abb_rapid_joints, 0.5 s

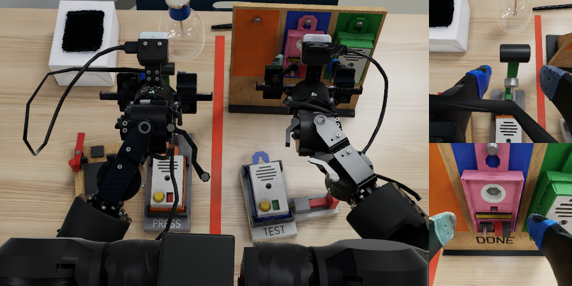R joints 26 31 -42 85 40 -34 -22, 439 -149 193, 90 -2 -43, -2 -100 0, 72. L joints -19 -7 26 103 -2 27 66, 387 87 216, 78 1 -63, 1 -100 0, 49. Camera -99 -8 1012, 42 1 -91, 2 -100 0
T_ROB_R: MoveAbsJ [25.7,30.6,-41.6,85.4,39.7,-34.0,-21.7], vmax, fine, tool0;
T_ROB_R: g_MoveTo 72.3;
T_ROB_L: MoveAbsJ [-18.5,-7.3,25.9,102.5,-2.4,27.3,66.0], vmax, fine, tool0;
T_ROB_L: g_MoveTo 49.3;

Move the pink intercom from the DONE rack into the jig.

T_ROB_R: MoveAbsJ [27.6,25.2,-37.1,78.0,35.8,-28.7,-21.6], vmax, fine, tool0;
T_ROB_R: g_MoveTo 72.9;
T_ROB_L: g_MoveTo 50.2;
